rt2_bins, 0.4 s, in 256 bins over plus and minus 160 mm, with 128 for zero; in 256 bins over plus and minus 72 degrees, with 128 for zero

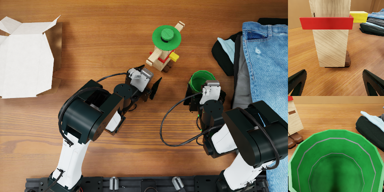R 342 -198 47, 93 -2 -36, -2 -100 -1, 90. L 393 -16 47, 77 -61 -18, -62 -78 -1, 78. Camera 29 35 866, 32 -3 -95, -1 -100 2

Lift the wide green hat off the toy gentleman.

0 128 128 128 128 128 128 0 142 119 138 123 123 131 39
